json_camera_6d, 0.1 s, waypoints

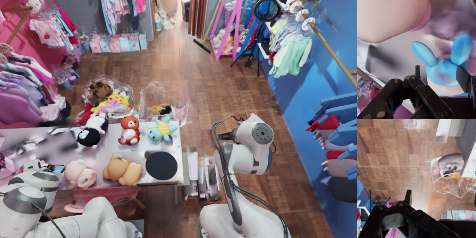R 252 82 989, -3 11 99, -100 6 -4, 88. L -737 313 1193, -19 11 97, -55 81 -20, 55. Camera 1270, 0 -57 -82
{"right": {"position": [0.252, 0.082, 0.989], "rotation": [0.068, 0.992, -0.104, -0.997, 0.064, -0.036], "gripper": 0.088}, "left": {"position": [-0.737, 0.313, 1.193], "rotation": [0.814, 0.574, 0.096, -0.548, 0.811, -0.203], "gripper": 0.055}}

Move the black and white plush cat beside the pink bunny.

{"right": {"position": [0.252, 0.082, 0.989], "rotation": [0.068, 0.992, -0.104, -0.997, 0.064, -0.036], "gripper": 0.088}, "left": {"position": [-0.694, 0.276, 1.175], "rotation": [0.881, 0.473, 0.034, -0.457, 0.866, -0.204], "gripper": 0.055}}
